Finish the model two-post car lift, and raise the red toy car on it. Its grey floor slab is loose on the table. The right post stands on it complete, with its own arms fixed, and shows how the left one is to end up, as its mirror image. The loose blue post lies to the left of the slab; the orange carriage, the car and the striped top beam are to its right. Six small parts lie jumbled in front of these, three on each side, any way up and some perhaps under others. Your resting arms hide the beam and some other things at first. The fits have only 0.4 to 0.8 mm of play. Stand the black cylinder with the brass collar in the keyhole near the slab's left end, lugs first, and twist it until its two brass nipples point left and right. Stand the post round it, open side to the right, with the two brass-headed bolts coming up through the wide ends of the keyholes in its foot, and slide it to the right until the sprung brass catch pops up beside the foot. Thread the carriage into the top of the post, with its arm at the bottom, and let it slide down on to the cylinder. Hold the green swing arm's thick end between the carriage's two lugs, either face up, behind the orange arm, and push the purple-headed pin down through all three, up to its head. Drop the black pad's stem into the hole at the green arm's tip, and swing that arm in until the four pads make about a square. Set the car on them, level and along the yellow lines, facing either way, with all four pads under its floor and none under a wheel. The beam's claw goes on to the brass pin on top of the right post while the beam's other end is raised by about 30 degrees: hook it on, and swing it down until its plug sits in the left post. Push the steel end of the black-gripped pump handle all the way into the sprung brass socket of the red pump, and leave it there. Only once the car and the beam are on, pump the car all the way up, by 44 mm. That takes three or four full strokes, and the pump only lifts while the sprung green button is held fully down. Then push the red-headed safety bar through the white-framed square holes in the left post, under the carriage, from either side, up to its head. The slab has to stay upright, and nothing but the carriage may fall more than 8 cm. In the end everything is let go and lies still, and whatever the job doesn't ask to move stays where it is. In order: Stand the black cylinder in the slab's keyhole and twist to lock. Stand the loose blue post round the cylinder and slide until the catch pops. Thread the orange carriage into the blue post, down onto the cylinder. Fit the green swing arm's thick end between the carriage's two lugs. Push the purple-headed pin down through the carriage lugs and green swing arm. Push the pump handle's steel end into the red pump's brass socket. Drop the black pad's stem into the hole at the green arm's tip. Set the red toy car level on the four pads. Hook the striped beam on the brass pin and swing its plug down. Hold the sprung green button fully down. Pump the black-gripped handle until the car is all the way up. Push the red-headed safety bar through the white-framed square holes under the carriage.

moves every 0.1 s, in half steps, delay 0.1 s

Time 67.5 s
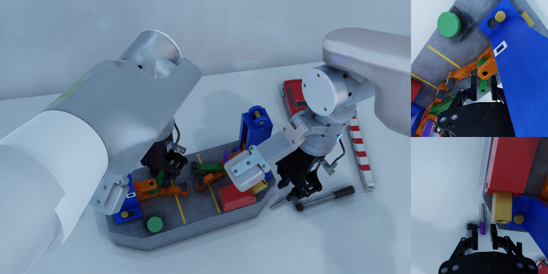C556 R533672336488599494451500587018e588572286 L481663338499600501412499547019e459569269

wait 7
L500502500
L500504500
L500504500500500500481
L500502502500500500480
L500500502500500500489
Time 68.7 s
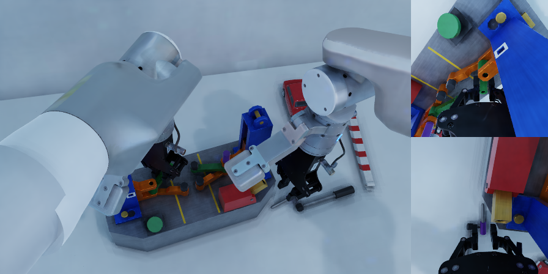C556 R533672336488599494451500587018e588572286 L481663338500600500412500547010e459569269

L500500502500502502491
L502500500500502502491
L500500500500500500491
hold
hold
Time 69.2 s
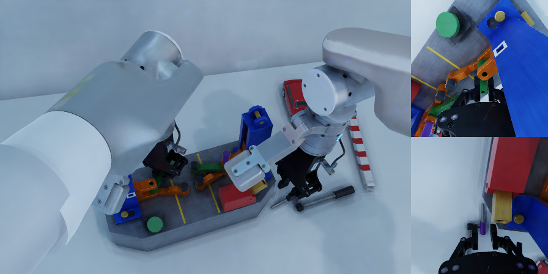C556 R533672336488599494451500587018e588572286 L480663338499600500412499548010e459570269

hold
hold
hold
L498500498
L497500495
L497500495
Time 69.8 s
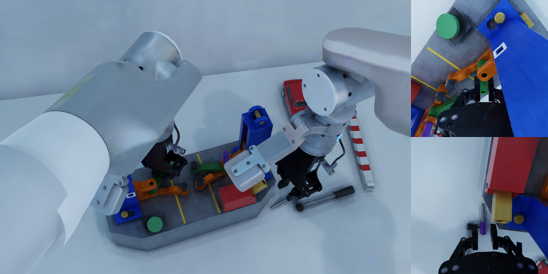C556 R533672336488599494451500587018e588572286 L480663338499600500412499548010e459569269

hold
hold
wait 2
L502500500500500500514
L502500500500500500511
L502500500500500500509
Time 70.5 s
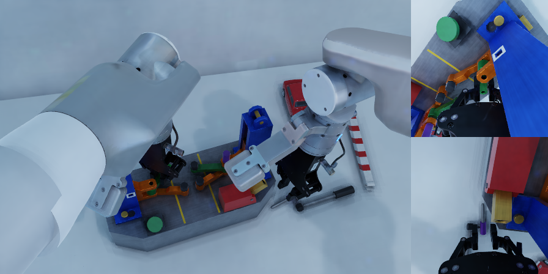C556 R533672336488599494451500587018e588572286 L480663338499600500412499548015e458569269

hold
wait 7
R498522500 L498476500
R497542497500502500500 L498452500
R497548493 L496432501510500500500
R499540494 L496424501518500500500
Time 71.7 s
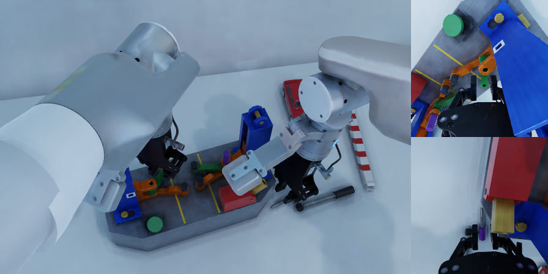C556 R532676336488599494452499588018e587574286 L480658337499600501412499548020e458565267

R500528498 L496432499517500498500
R500520498 L493432496517500498500
R500514500 L492428488518502500500e452446458
R500514500e506518501 L491420486518502500500e451444452
R502510500e506516499 L496442491513500497500
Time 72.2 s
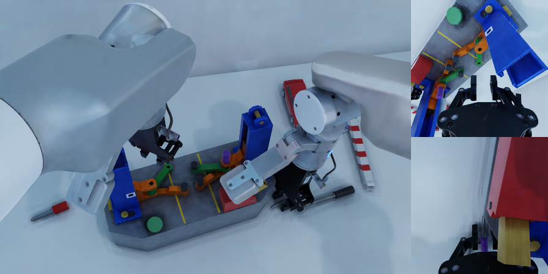C556 R532682336489599495452499588018e586578287 L479640335500599517412491547020e448549258

R500506498500502502491 L491446486513496497500
R502504500500502502491 L489440477517492496500
R500504500500500500494 L486442478517492496500
R500504500500500500489 L487458483514482491500
R500502500500500500490 L491472486514472485500
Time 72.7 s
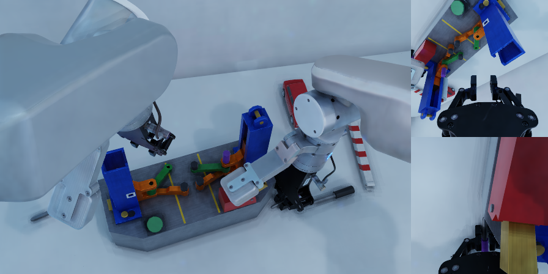C556 R532682335488599494452499588005e587580287 L478628331503596529408491539020e439540248

R500502500500500500495 L489476487514468483500e445500461
R500502500500500500496 L487476485514468483500e437514461
R500502500500500500495 L494480482513470478500
L494480480513470478500
L492478482513470478500e446520459
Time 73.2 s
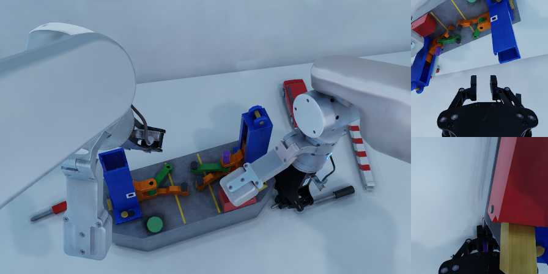C556 R532683335488599494452499588005e587579287 L477622328508590542401504510020e428540238

L490480479511470478500e441530462
R501482496 L493484478508470473500
R501462494 L491486477508470473500
R501446496 L490486479510470476500
R500440500 L489488477508470475500
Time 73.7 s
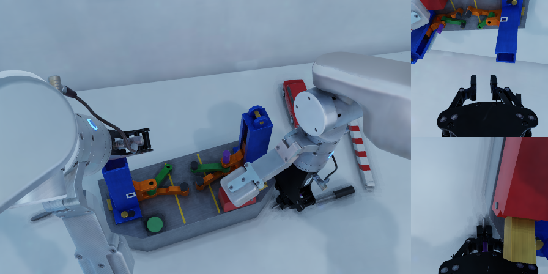C556 R532679334489599494452500588005e588577287 L475619324513585552403522487020e418545230

R500460500 L489490475506472473495e455540461
R500482502 L487490477506472473495e456546459
R500494500 L491494477505472470495
R500496500 L490494479502472472500
R500496500 L486492491503472470500
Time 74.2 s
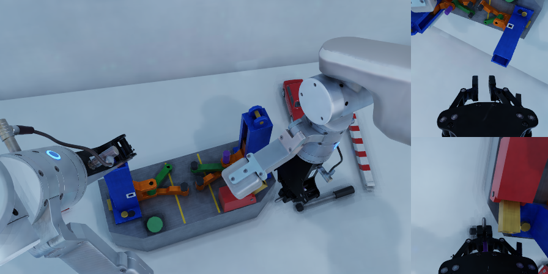C556 R532673334488599494452499588005e590573286 L472616319517578560418545465015e409552220

R500496500 L481490502503474470500
R500496502 L478494507501474469500
L478498507499474469500
L478502505499474469500
L474504504499474469500
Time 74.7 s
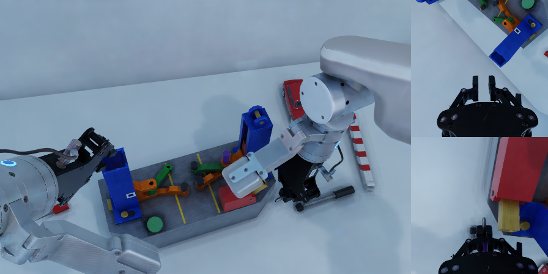C556 R533673334488599494452499588005e590573286 L468615320523573565443564449015e404559214

L475508501497476469495
L476512499495476468495
L474516498495476466500
L472520496495476466500e487544468
L473524492495478466500
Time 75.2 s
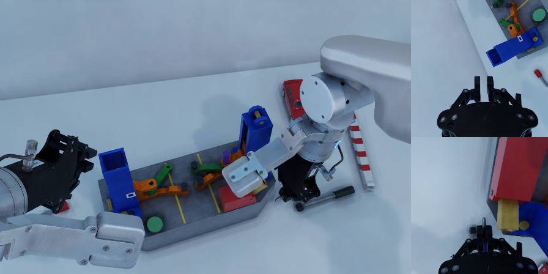C556 R533673334488599494452499588005e590573286 L462617320530567568478574437010e401567207

L476528490493480466500
L476532486491480465500
L474534486491478467500
L477536483491480465500
L482536480491482465500
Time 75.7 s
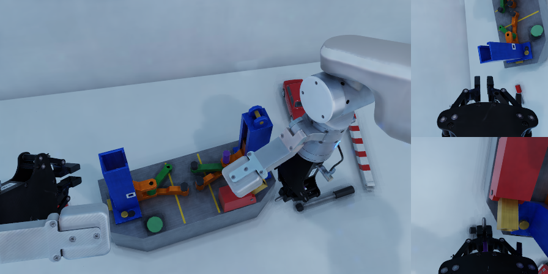C556 R533673334488599494452499588005e590573286 L457624317538561570512572432010e399576199

L484538478491482465500
L487538477489484465500
L492538472490486463500
L492538474489484465500
L496538470489486465491
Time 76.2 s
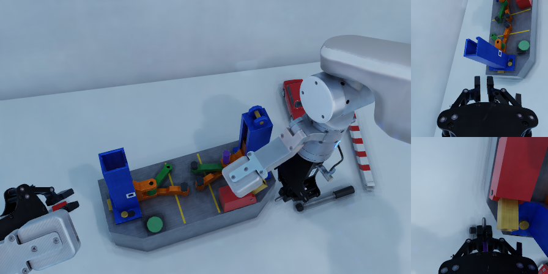C556 R533673334488599494452499588005e590573286 L456631312546554571540559430010e399581191

L503534468490488463491
L506530466488488462500
L507528467488490462500
L512524466490492463500
L509524469489492467500
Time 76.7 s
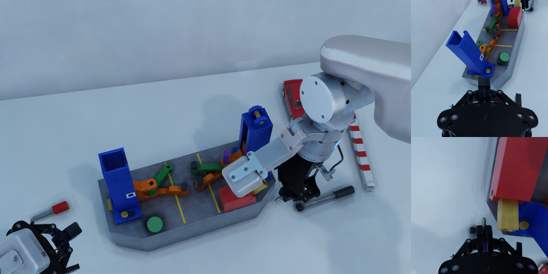C556 R533673334488599494452499588005e590573286 L458638304557542571564533430000e400584185

L504516480492494480500
L505512485494496482500
L507510485493498478500
L506514483493498478500
L503512488495498487500
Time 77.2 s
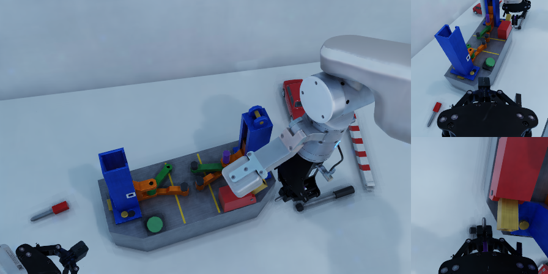C556 R533673334488599494452499588005e590573286 L460640300562534571571515431000e400585184

L501514494495500487500e496490516
L498514498494500480500e494488525
L499526494490502479500
L499526494491502484500
L498514498495500493500
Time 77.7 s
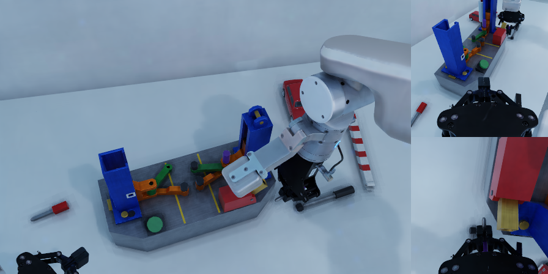C556 R533673334488599494452499588005e590573286 L460642299567527569571501430000e399584187

L500508498
hold
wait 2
R508488481498502500495
R518476465497502497495
R529488451
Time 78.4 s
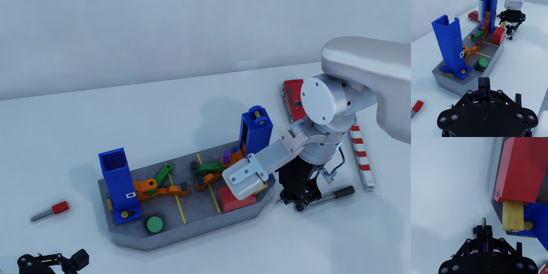C556 R534671331489599493453501588005e593572285 L460643299567527569572500430000e399583188

R533508446497500497495
R537518445
R524512468
R517520481499502496495
R513528487
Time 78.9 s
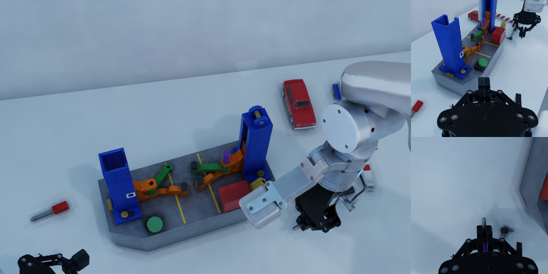C556 R539672321490599491453503588005e600569284 L460643299567527569572500430000e399583188

R512532482
R509524488
R508522494e508520502
R507520497e506522501
R503520497
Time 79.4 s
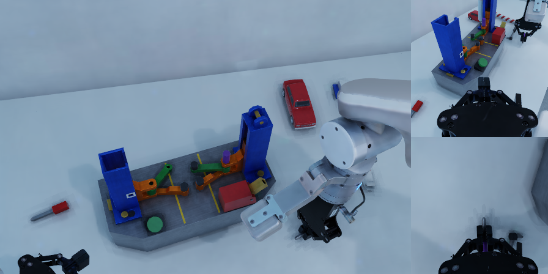C556 R540678319491599491453504588005e601572284 L460643299567527569572500430000e399583188

R504518501
R504514501
R502514498
R502516500
R502514500
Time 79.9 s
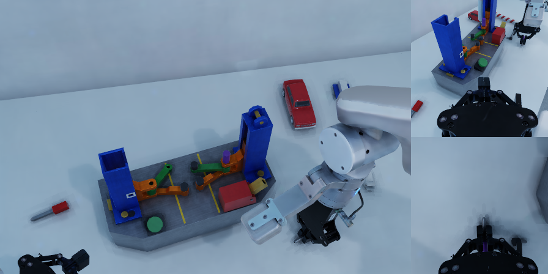C556 R540681319491599491454504589005e601574284 L460643299567527569572499430000e399583188

R502508498
R502504498
R504504499
R504504499
R504504499
R502502498
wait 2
R502502500500500500514
R502502500500500500513
R500500500500500500511
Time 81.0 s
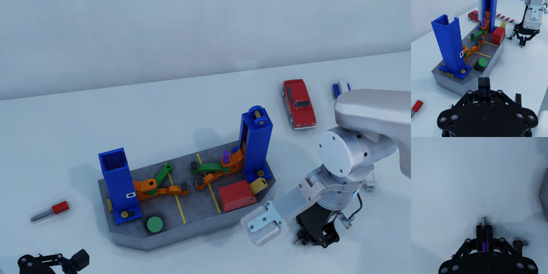C556 R541682319492599491453504588015e600574284 L460643299567527569572499430000e399583188

hold
hold
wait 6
R502480502
R503460505
R510446510499502506507
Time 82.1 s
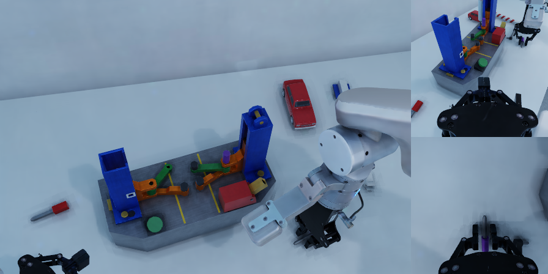C556 R541680319492599491453504588017e601574284 L460643299567527569572499430000e399583188

R513444513497502512507
R521464515499502514508
R520484511499502514500
R517496506498502510500
R513498505498500508500
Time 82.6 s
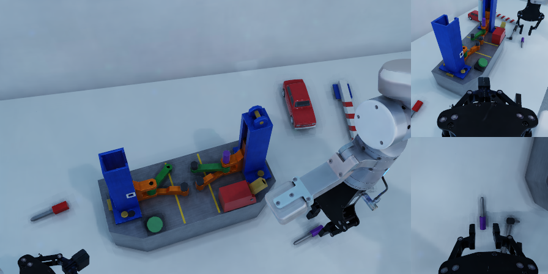C556 R545671322482598490453501589027e609570281 L460643299567527569572499430000e399583188

R513498505498500508500
R515498505498502508500
R515498507496502507500
R509500504497502505500
R503500503
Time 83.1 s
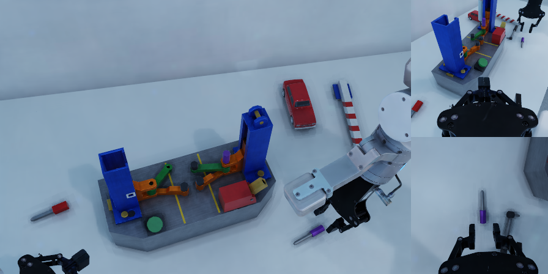C556 R548671323476596488454500589027e612572280 L460643299567527569572499430000e399583188

hold
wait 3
R497522497500498500500
R493544494
R492550492
R496546491
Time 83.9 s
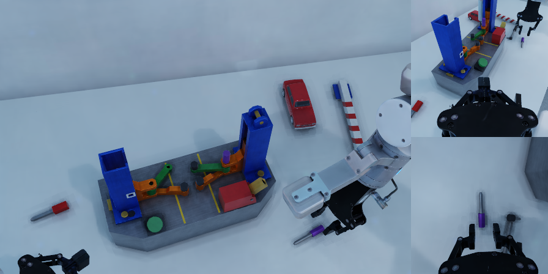C556 R546677323475596488453499588027e611574280 L460643299567527569572499430000e399583188

R497534495
R499526496
R500514498500498498487
R502510498500498498487
R502506498500500500477
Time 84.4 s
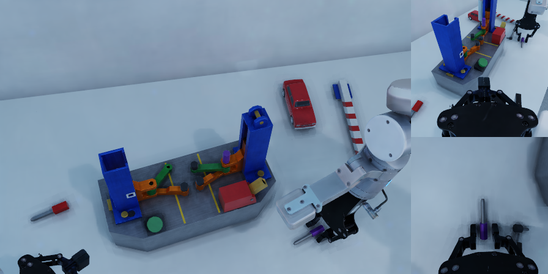C556 R546682322476596488453499588016e610577281 L460643299567527569572499430000e399583188

R502504498500500500484
R502502498500500500490
R502502498500500500490
R502502498500500500490
R503482497
R503464495
R500448498
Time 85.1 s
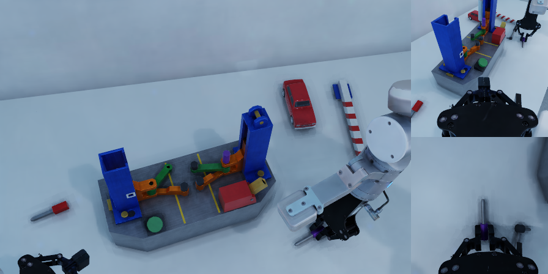C556 R546680321476596487453500588010e610576281 L460643299567527569572499430000e399583188

R498442498
R496462501
R497482503
R498496502
R498496502
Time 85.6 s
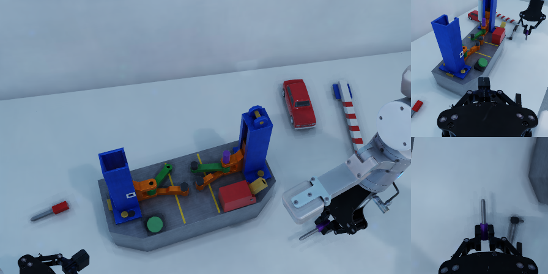C556 R546672320476596488453499588010e613572279 L460643299567527569572499430000e399583188

hold
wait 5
R494482501512490503490
R487464503523480505490
R476456505529476507490
R468458505531476507490
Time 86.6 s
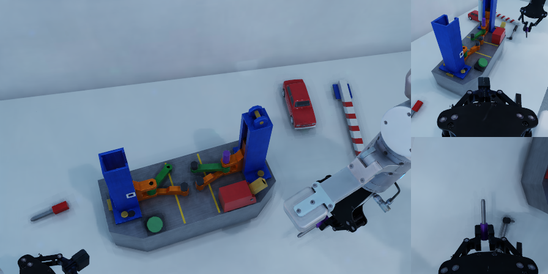C556 R544668321474597496446489583010e615569278 L460643299567527569572499430000e399583188

R462462504529474507490
R458462505530474505490
R456464506530476503490
R452466506532476503490
R450470505533474501490
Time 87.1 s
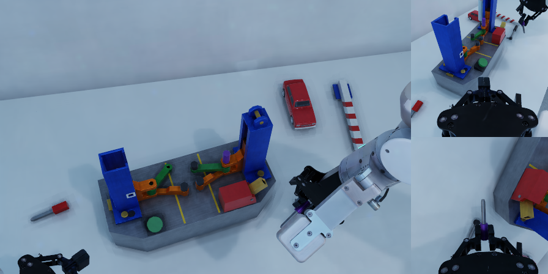C556 R534659324469594516431466563010e617564276 L460643299567527569572499430000e399583188

R450472503531474499490
R450474505531476499490e486494507
R450476505531476499490e484496509
R446478502531476497490
R444478502532478495490
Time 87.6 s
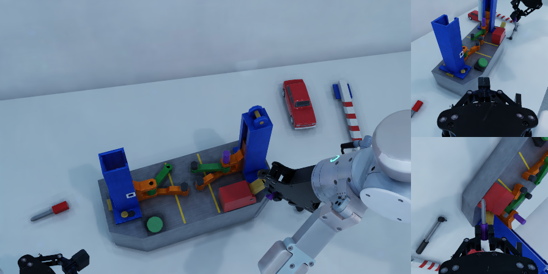C556 R521651327464585538419451532010e612560277 L460643299567527569572499430000e399583188

R446480502532478495490
R448482503532478493490
R448484503531478491490
R444482502531478491490
R446484504533480491490
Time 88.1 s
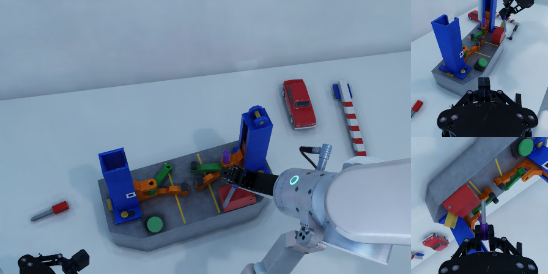C556 R507645329460574554413451503010e601557279 L460643299567527569572499430000e399583188

R446486504533480489490e446496512
R446490502534480487490e442498512
R444492504533482489490
R446494504532484487490
R446496504532484485490
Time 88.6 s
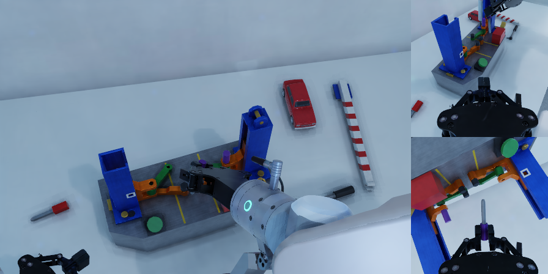C556 R494641331457559568410463476010e587555282 L460643299567527569572499430000e399583188

R445494506534484485490
R447498507534486485490e436520504
R469502503521492490490e470528508
R472512498516494493490
R470508504519494490490
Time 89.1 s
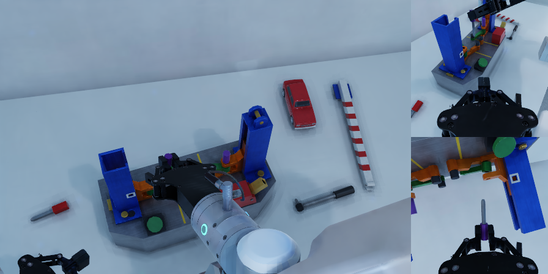C556 R484639333456545577410480460010e573557282 L460643299567527569572499430000e399583188

R469510501519492490490e468530505
R479508501514494493490e493538511
R490518500509498496490
R492516500509498496490
R490518498510496492490
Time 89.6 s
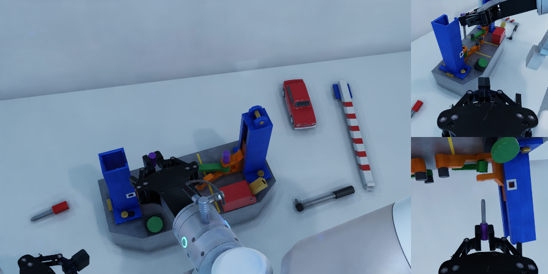C556 R479641334455538581411490455010e568563283 L460643299567527569572499430000e399583188

R492518500512496492490e498540510
R492516500512496494490e505550513
R496524499507500495490
R496514499
R497508497e503514503
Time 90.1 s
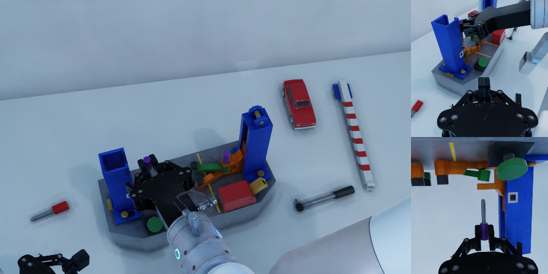C556 R476644334455533583412499453010e566569284 L460643299567527569572499430000e399583188

Re509510504
R502504500
hold
hold
R504508499498500500490
R504514499497500497490
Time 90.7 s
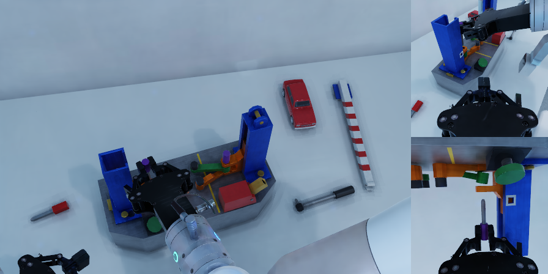C556 R476644334455533583412499453010e566571284 L460643299567527569572499430000e399583188

R504512499e523528509
R500510498e526538510
R504516501
R500518500
R500514502
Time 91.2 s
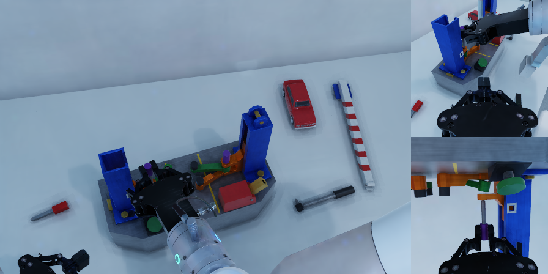C556 R477647334456534583412500453010e569576286 L460643299567527569572499430000e399583188

R498510500e514528503
R500506498e516524504
R502504498
hold
hold
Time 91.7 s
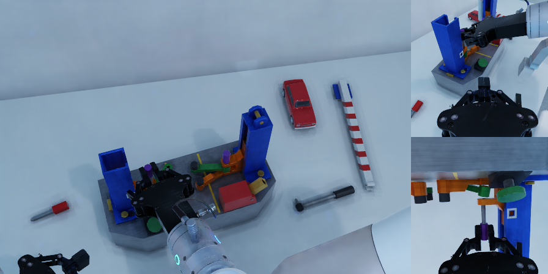C556 R477648334455534583412500453010e571580286 L460643299567527569572499430000e399583188

hold
R500506500
R500510500
R500512500
R500512500e510522502
R500512500498498500490e514524501
R502514500
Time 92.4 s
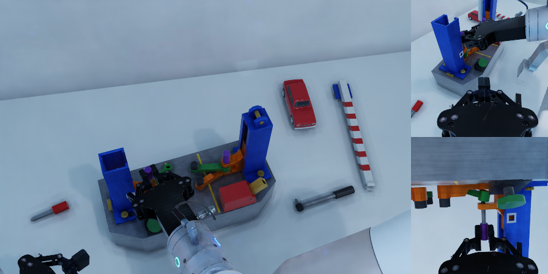C556 R477651334455535582412500452010e571582286 L460643299567527569572499430000e399583188

R500508500
R500504500
hold
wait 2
R500506500
R500510500
